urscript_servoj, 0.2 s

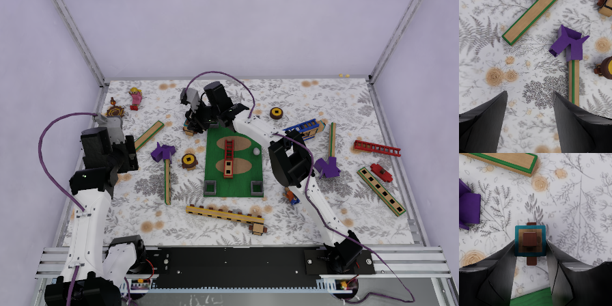R joints 38 151 131 -14 -31 -18, 479 171 59, 24 84 -49, 96 -28 -1, 31. L joints 8 53 48 -36 2 1, 269 339 172, 76 9 -64, 11 -99 -1, 53. Camera -169 11 944, 51 1 -86, 1 -100 -1
servoj([0.6634, 2.6431, 2.2948, -0.2467, -0.5381, -0.3221]) # right
rq_move(168) # right
servoj([0.1438, 0.9224, 0.8371, -0.6227, 0.0365, 0.0246]) # left
rq_move(106) # left

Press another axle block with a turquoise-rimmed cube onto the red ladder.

servoj([0.6631, 2.6350, 2.2723, -0.2340, -0.5383, -0.3228]) # right
rq_move(255) # right
rq_move(105) # left
